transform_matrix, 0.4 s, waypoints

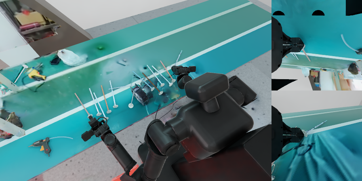R 537 -339 20, 69 -27 -67, -62 25 -74, 0. L 438 522 21, 73 14 -67, 66 13 74, 0. Camera -60 403 1057, 45 -25 -85, -48 -88 0
right matrix: -0.371 -0.623 0.689 0.537 -0.929 0.251 -0.272 -0.339 -0.004 -0.741 -0.671 0.020; gripper: 0.000
left matrix: -0.187 0.658 0.729 0.438 0.982 0.127 0.137 0.522 -0.003 0.742 -0.671 0.021; gripper: 0.000

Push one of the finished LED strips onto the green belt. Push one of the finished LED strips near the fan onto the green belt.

right matrix: -0.372 -0.619 0.692 0.552 -0.928 0.247 -0.278 -0.357 0.001 -0.745 -0.667 0.022
left matrix: -0.188 0.659 0.728 0.465 0.982 0.127 0.139 0.528 -0.001 0.741 -0.671 0.020
